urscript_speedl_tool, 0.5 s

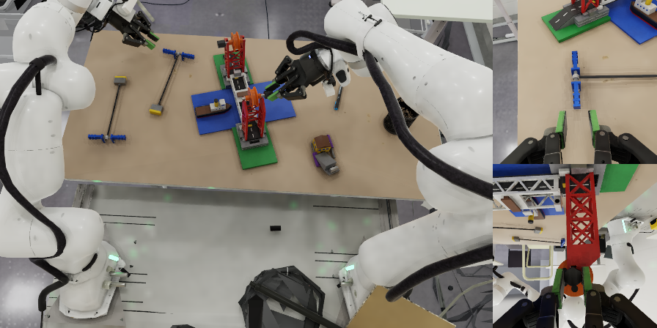R 88 849 639, -75 63 -18, 23 0 -97, 20. L -296 993 953, 74 64 -19, -24 0 -97, 27. Camera 1051, 2 90 44, 100 -2 0

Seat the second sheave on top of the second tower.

speedl(in_tool([0.017, 0.000, 0.014, 0.00, 0.00, 0.00]), a=5) # right
rq_move(254) # right
speedl(in_tool([0.000, 0.000, 0.000, 0.00, 0.00, 0.00]), a=5) # left
rq_move(172) # left
